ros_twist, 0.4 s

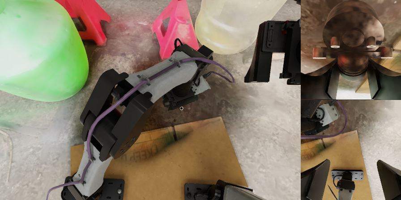R 268 -237 325, 46 2 -89, -1 -100 -3, 87. L 311 -43 49, -1 1 -100, -91 -41 1, 46. Camera 78 1 629, 38 4 -92, 5 -100 -2

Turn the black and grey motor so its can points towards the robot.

right_twist: {linear: {x: 0.000, y: 0.000, z: 0.000}, angular: {x: 0.00, y: 0.00, z: 0.00}}
right_gripper: {position: 0.087}
left_twist: {linear: {x: 0.008, y: -0.007, z: 0.000}, angular: {x: 0.02, y: -0.01, z: 1.85}}
left_gripper: {position: 0.000}
